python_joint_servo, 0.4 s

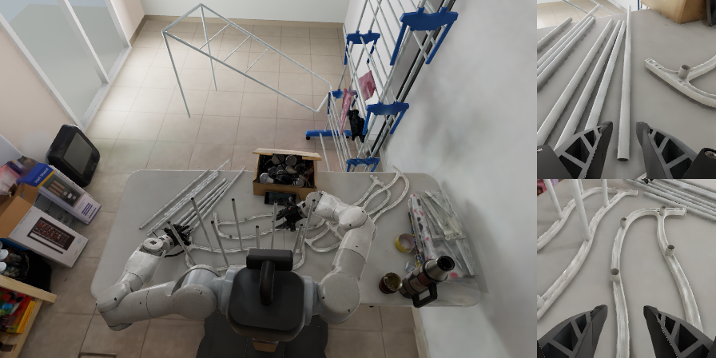R joints -6 -65 -44 -60 69 -25 49, 424 -23 69, -19 75 -63, 97 25 1, 36. L joints 123 -20 -88 -86 -54 -5 -24, 383 406 50, 71 -38 -59, -47 -88 0, 22. Camera -193 -2 1379, 56 2 -83, 6 -100 1
right.servo_j([-0.108, -1.143, -0.775, -1.053, 1.196, -0.443, 0.847])
right.gripper.move(0.036)
left.servo_j([2.142, -0.352, -1.537, -1.506, -0.934, -0.081, -0.415])
left.gripper.move(0.022)

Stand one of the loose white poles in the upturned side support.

right.servo_j([-0.140, -1.120, -0.729, -1.066, 1.211, -0.408, 0.830])
